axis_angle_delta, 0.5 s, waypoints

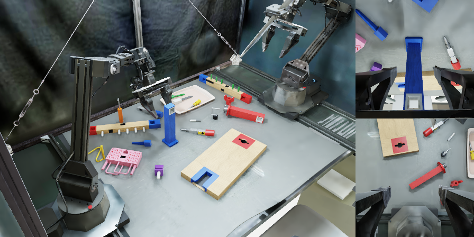R 0 -290 304, 0 44 -90, 100 0 0, 63. L 160 82 116, -50 -4 -86, 8 -100 0, 58. Camera -573 586 755, 63 -49 -60, -62 -79 0

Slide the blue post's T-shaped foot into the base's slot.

right position: 0.0 0.3 -0.2; rotation: -0.88 0.06 0.47 0.8
left position: -2.1 0.3 -2.7; rotation: 0.66 0.19 -0.73 1.0; gripper: 5.6
